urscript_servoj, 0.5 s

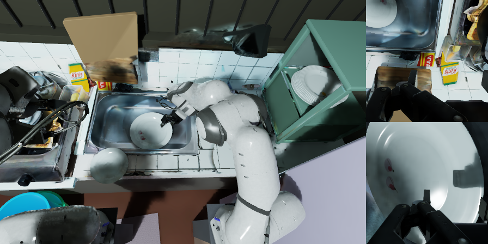R joints 21 51 -3 -101 58 133 131, 538 -9 29, -21 55 -81, 27 -76 -59, 63. L joints 4 -64 7 -159 3 127 5, 352 369 516, 51 2 -86, -3 100 1, 88. Camera 1 -3 1054, 48 -10 -87, -4 -100 9
servoj([0.3701, 0.8823, -0.0510, -1.7647, 1.0064, 2.3202, 2.2854]) # right
rq_move(75) # right
servoj([0.0697, -1.1135, 0.1211, -2.7836, 0.0565, 2.2146, 0.0936]) # left
rq_move(2) # left

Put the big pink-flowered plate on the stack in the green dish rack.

servoj([0.3752, 0.8827, -0.0510, -1.7647, 1.0064, 2.3320, 2.2953]) # right
rq_move(74) # right
rq_move(0) # left
